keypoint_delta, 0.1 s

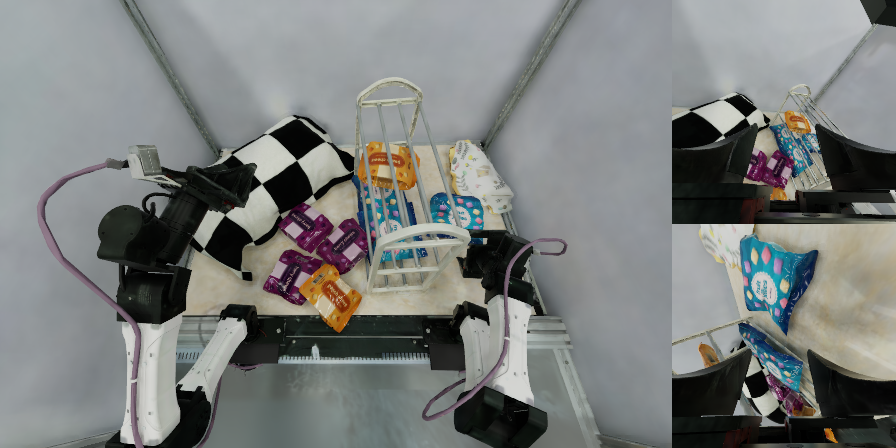R 354 739 340, 15 66 73, 1 74 -67, 90. L -209 378 341, 36 -18 92, 81 -44 -40, 90. Camera 856, -3 87 49, 100 4 0

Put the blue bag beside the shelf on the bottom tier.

R503511506543456501506486530 L500500500
